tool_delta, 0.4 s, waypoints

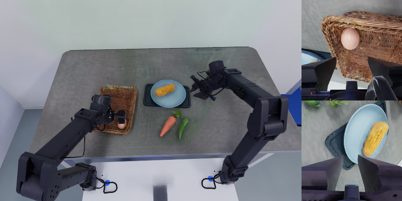R 215 753 563, -48 83 28, -71 -55 43, 26. L -163 779 435, 27 84 48, -96 23 13, 61. Camera 877, 0 83 56, 100 0 0

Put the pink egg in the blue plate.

R500500500500500500500 L529499550500500500501
